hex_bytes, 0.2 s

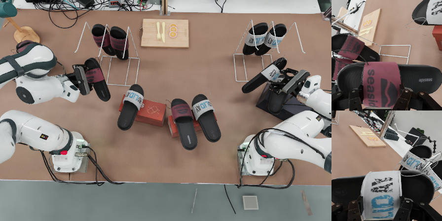R 574 893 506, -40 49 77, 62 -47 62, 62. L -373 872 487, 36 70 61, 16 60 -79, 63. Camera 1108, 0 95 33, 100 -1 0

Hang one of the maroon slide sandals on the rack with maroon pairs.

7F285E85D7C97BB7AFBFD7F67A48578648047EABAF
